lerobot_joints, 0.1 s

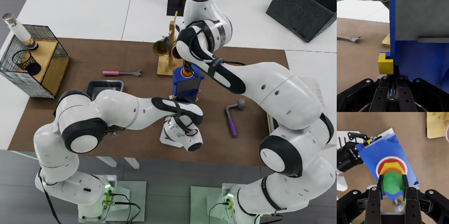R joints 10 12 27 -82 -5 94 -43, 524 -53 315, 1 1 -100, 98 -18 1, 31. L joints -14 27 -51 -125 99 99 -138, 484 -3 90, 89 28 -35, 30 -95 -1, 6. Camera -40 12 1045, 41 1 -91, 6 -100 1
{"right_j1.pos": 9.5, "right_j2.pos": 12.4, "right_j3.pos": 27.1, "right_j4.pos": -82.2, "right_j5.pos": -5.4, "right_j6.pos": 94.2, "right_j7.pos": -42.8, "right_grip.pos": 35, "left_j1.pos": -14.5, "left_j2.pos": 26.6, "left_j3.pos": -50.9, "left_j4.pos": -124.8, "left_j5.pos": 98.8, "left_j6.pos": 99.3, "left_j7.pos": -137.9, "left_grip.pos": 7}

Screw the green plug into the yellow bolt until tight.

{"right_j1.pos": 11.9, "right_j2.pos": 12.2, "right_j3.pos": 24.4, "right_j4.pos": -82.6, "right_j5.pos": -4.8, "right_j6.pos": 93.9, "right_j7.pos": -5.5, "right_grip.pos": 0, "left_j1.pos": -14.5, "left_j2.pos": 26.6, "left_j3.pos": -50.9, "left_j4.pos": -124.8, "left_j5.pos": 98.8, "left_j6.pos": 99.3, "left_j7.pos": -137.9, "left_grip.pos": 0}
